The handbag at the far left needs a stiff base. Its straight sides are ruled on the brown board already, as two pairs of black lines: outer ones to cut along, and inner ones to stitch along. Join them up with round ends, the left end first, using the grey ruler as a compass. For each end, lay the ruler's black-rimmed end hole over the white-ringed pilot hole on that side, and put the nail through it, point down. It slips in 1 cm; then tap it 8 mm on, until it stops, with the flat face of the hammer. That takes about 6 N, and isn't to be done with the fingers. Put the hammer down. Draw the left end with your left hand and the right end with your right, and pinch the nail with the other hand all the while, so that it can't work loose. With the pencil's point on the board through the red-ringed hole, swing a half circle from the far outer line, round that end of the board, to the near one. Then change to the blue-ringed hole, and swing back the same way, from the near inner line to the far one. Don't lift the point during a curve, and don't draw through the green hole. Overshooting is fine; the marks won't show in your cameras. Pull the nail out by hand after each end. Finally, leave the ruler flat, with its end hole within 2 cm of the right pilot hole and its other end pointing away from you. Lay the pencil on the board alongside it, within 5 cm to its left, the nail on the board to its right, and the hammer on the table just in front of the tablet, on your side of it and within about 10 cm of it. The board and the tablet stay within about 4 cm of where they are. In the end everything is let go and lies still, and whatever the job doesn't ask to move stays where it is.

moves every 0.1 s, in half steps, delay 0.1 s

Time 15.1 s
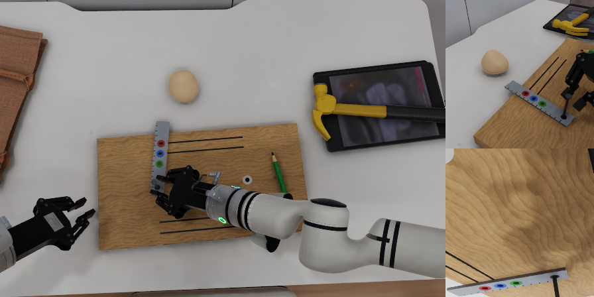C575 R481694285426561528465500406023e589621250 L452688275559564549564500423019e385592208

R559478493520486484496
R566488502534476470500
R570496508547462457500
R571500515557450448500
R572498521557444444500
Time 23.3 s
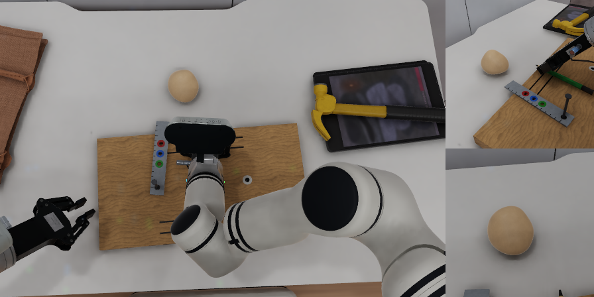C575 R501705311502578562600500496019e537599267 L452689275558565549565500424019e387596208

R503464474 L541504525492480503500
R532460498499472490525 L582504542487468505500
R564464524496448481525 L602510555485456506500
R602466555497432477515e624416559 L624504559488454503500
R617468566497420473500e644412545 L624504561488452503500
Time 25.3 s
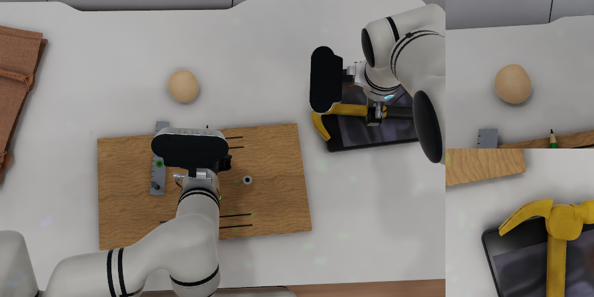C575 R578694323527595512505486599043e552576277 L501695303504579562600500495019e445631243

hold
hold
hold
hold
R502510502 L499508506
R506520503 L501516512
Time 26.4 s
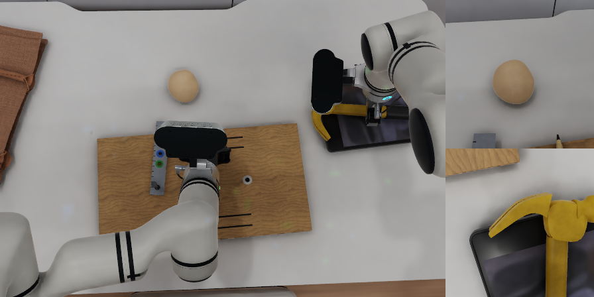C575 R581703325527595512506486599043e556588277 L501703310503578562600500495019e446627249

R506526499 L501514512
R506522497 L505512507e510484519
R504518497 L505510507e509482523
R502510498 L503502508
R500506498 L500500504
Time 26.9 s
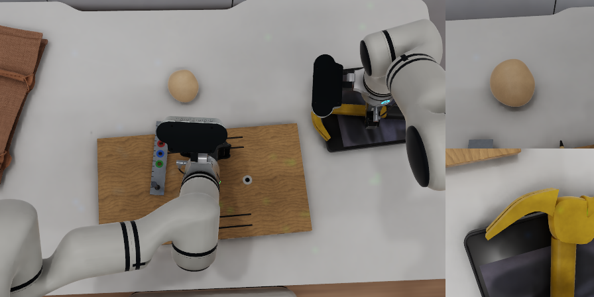C575 R582707325527595512506486599043e558593275 L501705312503578562600500495019e448625251

hold
hold
hold
hold
R500502500500500500481 L502500498500500500493
R500502500500500500481 L502502500500500500493
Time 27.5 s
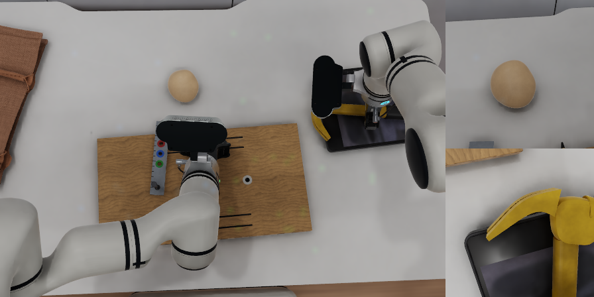C575 R582707325527595512506486599031e558594275 L501706312503578562600500495015e448625252

R500502500500500500489
R500502500 L502502498e504486515
R500502500 L502502498500500500487e506484519
R500504500 L500500502500500502487
R500502500500502500485 L498488504500498500491
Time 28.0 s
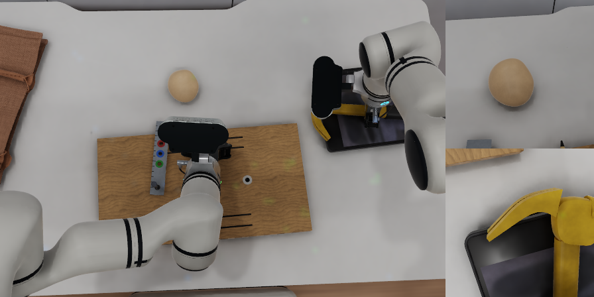C575 R582707325527595512506486599025e558594275 L501706312503579562600500495010e447623253

R500502500500502500484 L498478500500500500491
R500492500500500500488 L480476514494488479491
R500482500500500500488 L462478530487476460491e415474518
R496468502500502502488 L432488548477462443491e383470504
R491458511503502504490 L425492555468454430491
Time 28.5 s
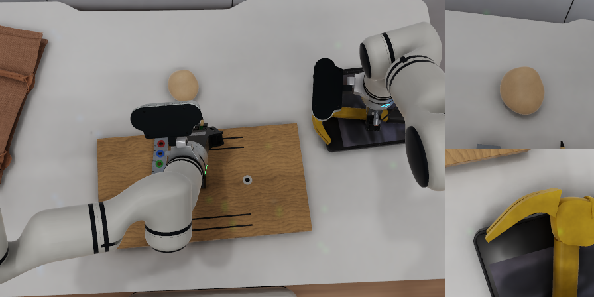C575 R582704323527596510507488599023e558588276 L495700318521582553593467515010e432619253

R466456500504512515490 L410496548460446429491
R443456485503522525490 L413494538458444432491
R417456474502534536490 L417490516455438434491e433480470
R401454468501544544490 L418490498455432436491e445500453
R394454463494548548490 L422498462451430438491
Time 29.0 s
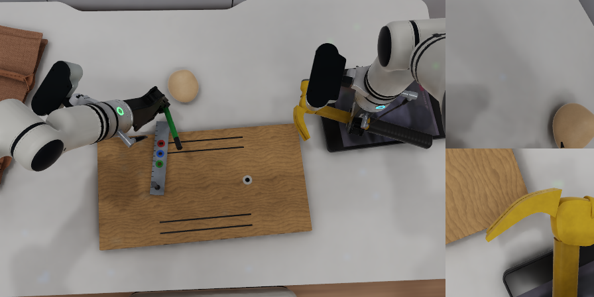C575 R564697315503600506532494594023e561574278 L477698323546579541546440565009e412615245

R396454461490548547490 L424496443449428438491
R396458459486546547490 L427496421445428437491
R397462453480546546490e565484492 L429496407445430439491
R397464453476546546490 L436496410446438443491
R401466452475544543490 L444496417448444445491
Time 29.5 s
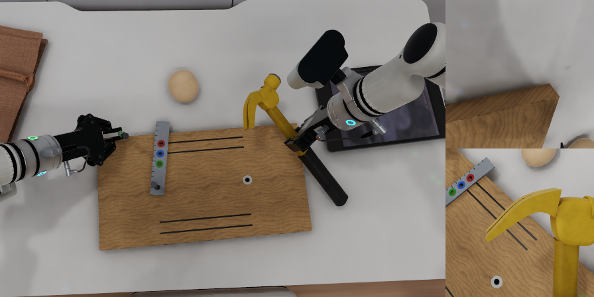C575 R531686301458591497565532569023e575568276 L457696303562566541462479590009e401618223

R397470449471542543490 L462496443462460461491
R390472446470540547490 L478498463475476475491
R392478447470536547490 L496494485486490486491
R394482443468534545490 L502498496493496495491
R390486443468532545490 L508496501
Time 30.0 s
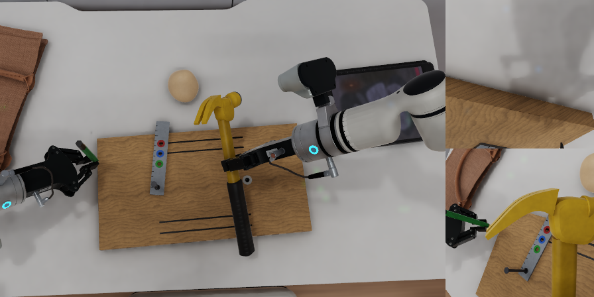C575 R504679290427568497562569538023e585580273 L451696297565563542447498585009e399618215

R385488438468530549490e537626460 L510496501
R385492436468528549490e523644446 L510498499
R387496432468524549490 L510498499
R393496439470520547490 L506496503
R394484445472516547490 L504496502
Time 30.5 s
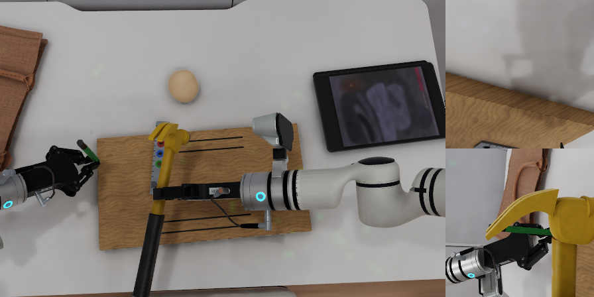C575 R476678276406533503533594507023e587608263 L452696297566563541447500585010e399618215

R422482460480510534490
R447482473487506523490
R475484493492504513490
R490486499497502508490
R496486503
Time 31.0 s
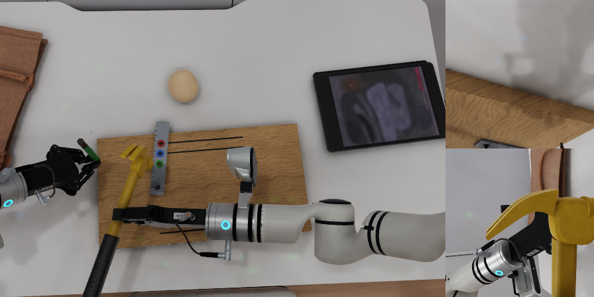C575 R465677270402519505519598496023e579622255 L452695297566563541447500585010e399618215

R498488504
R496488502
R496488502
R498490504
R500494504
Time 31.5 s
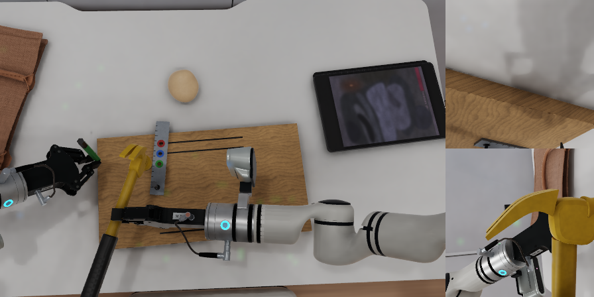C575 R465676270402517506517598496023e579622255 L452695297566563541447500585010e399618215

hold
hold
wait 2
R507502489
R513506475
R516518466
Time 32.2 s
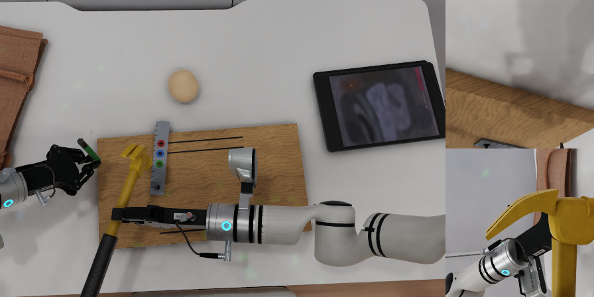C575 R467676267402516506516599496023e579623253 L452695297566563541447500585010e399618215

R519528462
R511540475
R503550488
R497538494
R495526491
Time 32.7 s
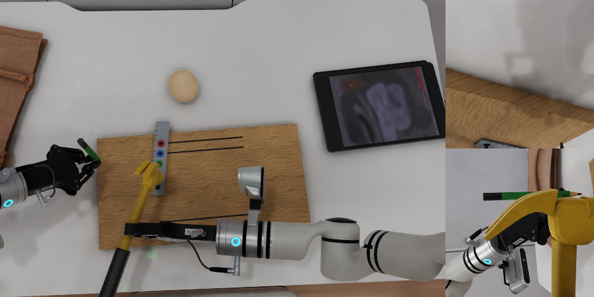C575 R468683264401515506515599497023e579626249 L452695297566563541447500585010e399618215

R501520492
R501510492
R503490494
R502472496
R502498500
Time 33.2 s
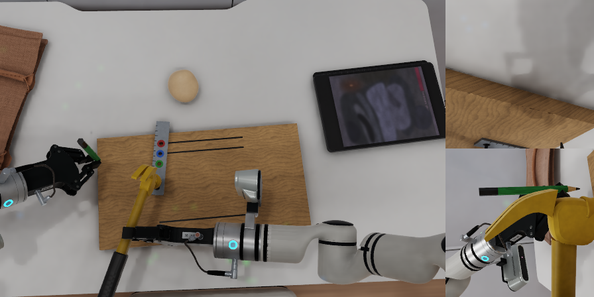C575 R468681263402516506516599496023e577627249 L452695297566563541447500585010e399618215

R502536500
R500548496
R495532491
R499530490
R503526492501500494490
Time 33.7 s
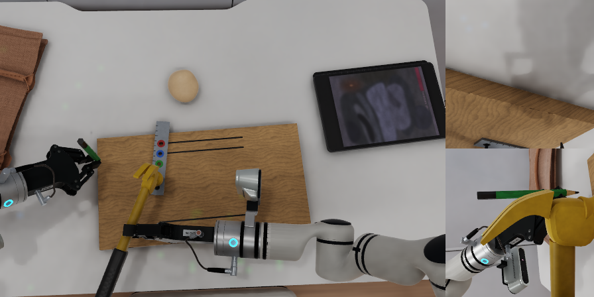C575 R468686264401514506513599497024e575629248 L452695297566563541447500585010e399618215

R505518495501500492490
R505510495499500494490
R506480499
R504454500
R496448520
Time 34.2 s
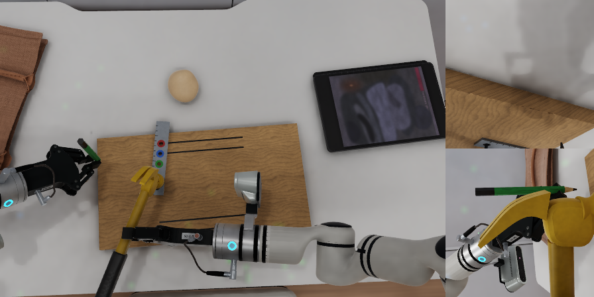C575 R468681264401516507516599496024e577627249 L452695297566563541447500585010e399618215

R490464533
R488480537e500486518
R487488527
R493502509
R496502500
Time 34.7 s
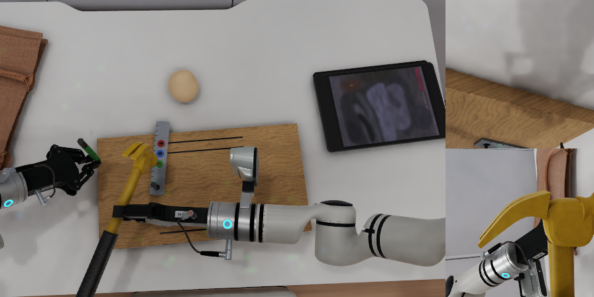C575 R466676271402516507516599496024e581622254 L452695297566563541447500585010e399618216

R497502496
R498502498
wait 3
R525502507505498489490 L519502508
R550506516509496477490 L539504515
R594510537517496460490 L577506529
R623512549522494448490 L602510540
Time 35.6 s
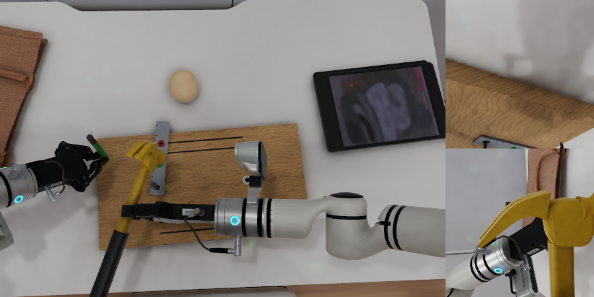C575 R477677273407536504536593505024e588609260 L462697301565564541446501584009e402619220

R638510557525490447490 L604504541
R638512557523488444490 L590504535
R636510559527484445490 L562504523
R632506556528478447490 L541502513
R629508554530472447490 L513504506
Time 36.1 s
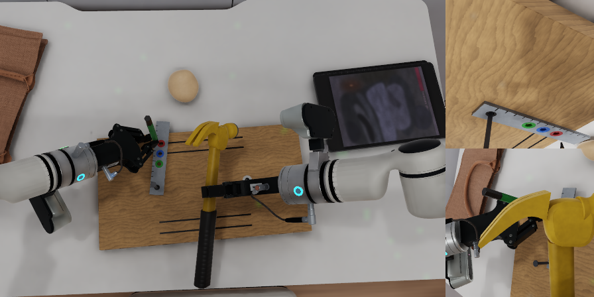C575 R513683283434575502572563529024e593578269 L479698308566563541447500585010e406622228

R623506553532466447490 L506502501
R619508547532460449490
R620514543532454449490e447434508
R619520534528444449490
R619524528524438449490
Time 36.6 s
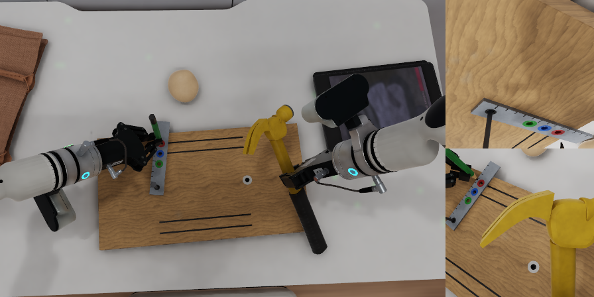C575 R547689289475597503569516571023e578561274 L479698308566563541447500585010e407622228

R616528526520432450490
R616532524516428450490
R618536520508428449490
R617536518500426448490
R601540516496434453490
